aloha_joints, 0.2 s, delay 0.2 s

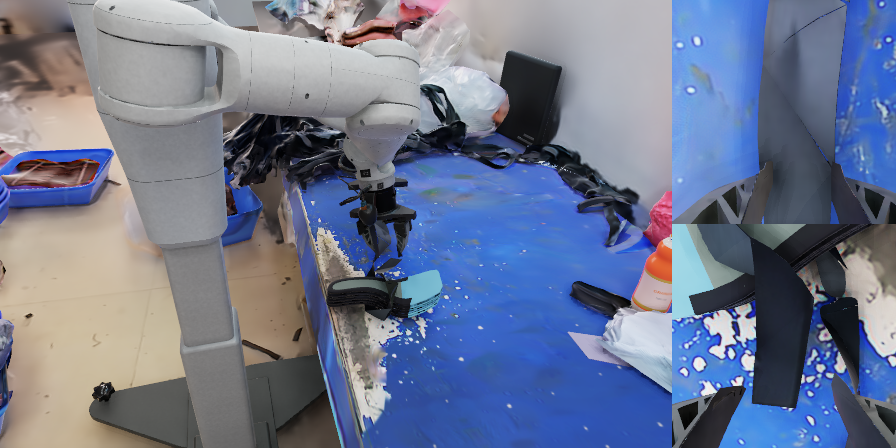R joints -10 -94 -34 -72 -43 -48 52, 380 39 64, 15 -19 -97, -74 63 -24, 55. L joints 53 -48 -32 -75 18 19 -70, 415 223 36, -1 -14 -99, -100 7 0, 33. Camera 75 -765 683, 19 82 -54, 97 -23 0
[0.917, -0.837, -0.559, -1.304, 0.322, 0.329, -1.218, 0.40, -0.179, -1.640, -0.597, -1.260, -0.747, -0.838, 0.902, 0.67]

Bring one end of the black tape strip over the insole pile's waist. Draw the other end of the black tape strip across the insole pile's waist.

[0.917, -0.837, -0.559, -1.304, 0.322, 0.329, -1.218, 0.00, -0.151, -1.631, -0.592, -1.289, -0.718, -0.839, 0.918, 0.68]
